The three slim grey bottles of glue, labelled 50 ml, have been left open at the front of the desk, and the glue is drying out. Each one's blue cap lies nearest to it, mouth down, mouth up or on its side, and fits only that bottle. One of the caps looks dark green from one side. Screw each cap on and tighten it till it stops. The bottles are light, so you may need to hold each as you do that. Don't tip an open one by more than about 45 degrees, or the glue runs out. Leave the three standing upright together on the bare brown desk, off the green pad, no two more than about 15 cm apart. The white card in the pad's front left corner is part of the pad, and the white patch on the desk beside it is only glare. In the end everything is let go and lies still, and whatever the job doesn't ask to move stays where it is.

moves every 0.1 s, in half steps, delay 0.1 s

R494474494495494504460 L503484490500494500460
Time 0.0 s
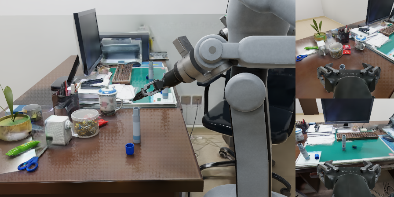C519 R554576639419557512514500599102e687540577 L488578483435557550562501578102e626530424

R490446489491488511460 L505468480500490500460
R474450478493486512460e511486541 L510496467500488500460e524458495
R461468463491488511470e508486545 L514532457500486500476e526448492
R457478447488484512482 L520554451500486496488
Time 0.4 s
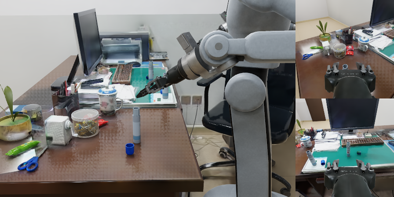C519 R549568635414551502506507600055e687540582 L489576478431556546556502583057e629526425

R471486467493490508492 L511534469500492496495
R470492468493492508500 L508536470499492497500e507476492
R459492455491488511500e500494544 L511546462500488500500e510474494
R450490447490484513500e497494556 L518560455499486497500
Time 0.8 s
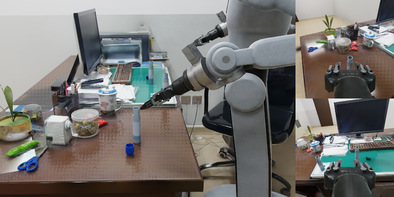C519 R544565628412547493499512599043e686541586 L490583472429557542551501586049e632522425

R472502465492488505500 L511540469499492497500
R469496466493490508500 L505540473501492498500
R458494454491488511500 L503550467500488500500e497494494
R452494448488486512500e482510550 L506558462500486500500e494492490
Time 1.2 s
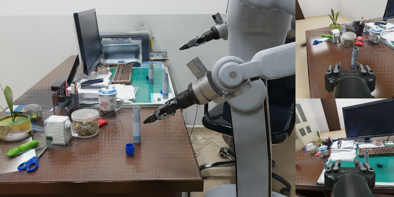C519 R535563618409538481487518598043e685541595 L492593464426557535544501590049e634520426

R468496465490490508500e490496548 L507542476501492498500
R477502472495492504500 L496534486501494498500
R474500473494492506500 L482526494500492500500
R476498474494492506500 L482526499500494500500e479514485
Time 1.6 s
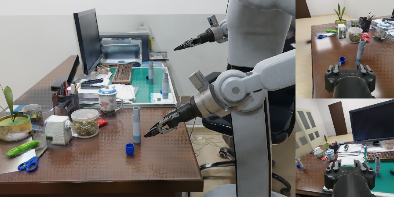C519 R528562610409531472479523595043e682543602 L492601459424558530537501593049e633521425

R482500480495494504500e489502526 L486522501502496501500e479504481
R484498484497496505500e492498525 L489518498500496500500
R487502487498496503500 L492516498
R490500489 L493510500501498498500
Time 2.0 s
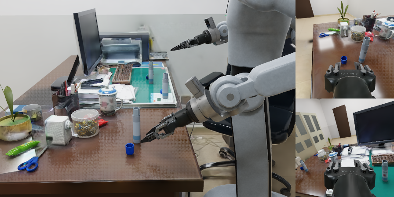C519 R524562606409527468475525593043e679544606 L489605459423557528534500594049e630523423

R492498490499496502500 L494510499
R492500490 L493510500500496500500e488500488
R491500492497498501500 L494512499e488500488
R491500492496498502500e494498518 L497510501
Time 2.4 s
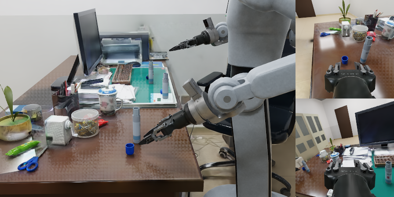C519 R522562604410526466472526593043e678545607 L488607459423557526532500595049e628525422

R493500496e497494517 L497506498
R498504499
hold
hold
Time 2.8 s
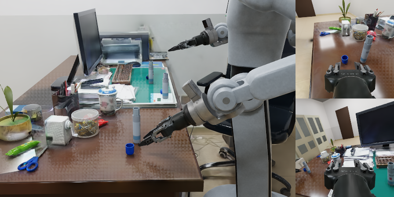C519 R521562603410524465471527592043e677545609 L488608459423558526532500595049e627526422

hold
R492500493499498502500 L479512499
R486498485498496503500 L461524500502498501500
R482498480495494504500 L452532502
R482500480495494504500 L454536503
R480500479497494505500 L466526503
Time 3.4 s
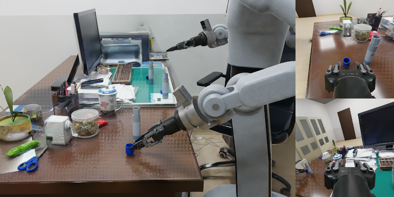C519 R519561600410521462468528591043e674547611 L479612460422557526532500595049e621532421

R479498476497492505500 L480518502
R477498472494492506500 L492510502500500500460
R474498473494492506500 L497504501500500500460
R473498470494492506500 L501502498500500500463
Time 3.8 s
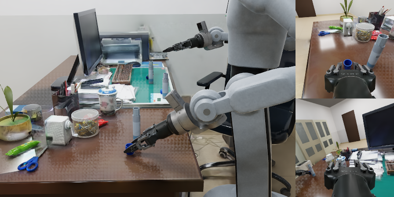C519 R514561595412517456462529588043e669551613 L475615460422557526531500595033e617536421

R474498473494492506500 L500500500500500500474
R474498473494492506500 L502500501498500499474
R474498473494492506500 L502500501498500499474
R476498474494492506500 L500472500503500499490
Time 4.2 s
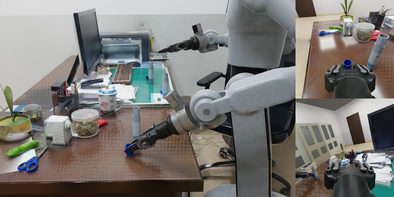C519 R510561590413512451457531585043e664555614 L475615460422557526531500595027e617536421

R478500475494492506500 L499444497504502498490
R480500479495494504500 L495424497511502497490
R484500484496496502500 L493422500517504494490
R486498485498496503500 L492424498518504492490
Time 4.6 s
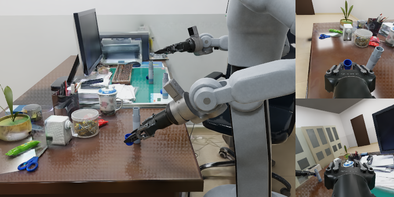C519 R505560585416507446451533581043e658559614 L475606460423557529532494595027e618533419

R490500489 L493448496511502497490
R490500489496496502500 L494452510512502495490
R489498487496496502500 L496444526518504490490
R487498487496496502500 L488428528518504492490e473466463
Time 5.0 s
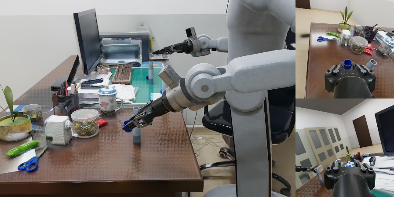C519 R503560582417504444448533579043e654561614 L474593461428557539533479592027e617530416

R492498490 L492452518512502495490e475456460
R491500492498498503500 L498466527509504493490
R489498487498496503500 L499460546515504490490
R488500486498496503500 L494448557517504491490e463480471
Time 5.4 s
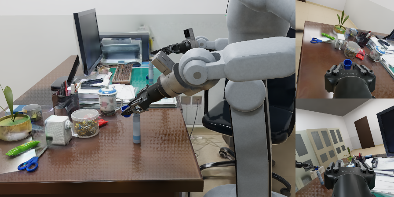C519 R501560580419501442446533577043e651563614 L473583467432557547533466588027e612524410

R492498490 L495466536510502494490e468460465
R492500490497498501500 L500476539510504492490
R488498488497496501500 L502472555514504488490
R488500486496496502500 L498462566518504490490e455480473
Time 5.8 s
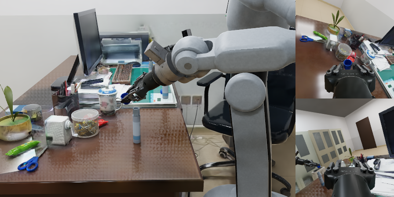C519 R499560578420499440444534576043e649564614 L473576477437556554531455583027e605521405

R492500490 L500474544510502494490e460458469
R493500491499498502500 L505484543510504492490
R492498490499496502500 L505478559514504488490
R488498488498496503500 L502474571517506487490e440474476
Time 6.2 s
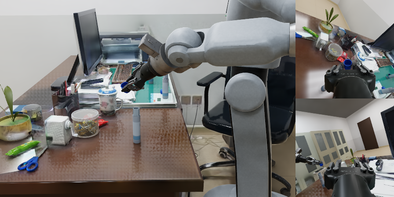C519 R497560577421498439442534574043e646565614 L472571486441554560530445578027e599518402

R491498492 L504482549511504493490e449454472
R493500491497498501500 L507492544508504491490
R492498490497496501500 L507486560514504485490
R490498489 L506478573515506486490e430474484
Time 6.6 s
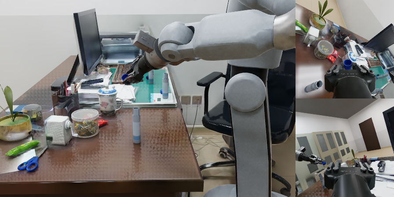C519 R495559575422496437440534572043e643566614 L473567499448552568526434570027e587512397

R492498493499498502500 L505486547510504492490e446466485
R493500491499498502500 L510492546508504491490
R492500490498498503500 L508488561514504485490
R492498490498496503500 L508484572514506485490
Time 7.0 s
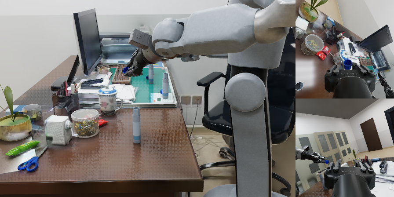C519 R494559573423494436438534571043e641567613 L473563511454549574521425563027e575508395

R494500494 L504490544508504491490
R494498494 L506492545509504489490e444476500
R493498491497498501500 L505492561512504484490e424468504
R492500490 L509492571512508484490
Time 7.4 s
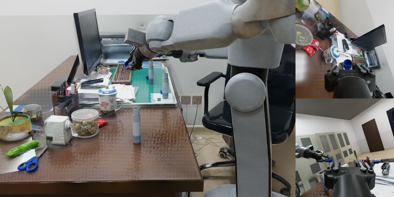C519 R493559572424493435437534570043e639568613 L474561521459547579516419556027e564506395

R494500494 L506494545508504491490
R496498495499498502500 L505496543509504489490
R494498494 L510494562512506484490
R493498491499498502500 L508492570512506484490
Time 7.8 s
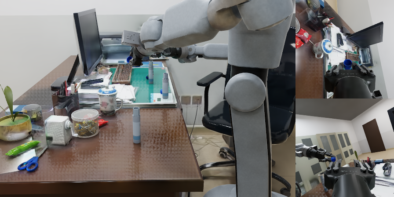C519 R491559571425492434436534569043e637569613 L476559533467543584509413549027e549499397

R495500492 L508498545506504490490
R496500495499498502500 L508502542506504490490
R496500495 L511498560510506483490
R496498495 L512502565508508482490
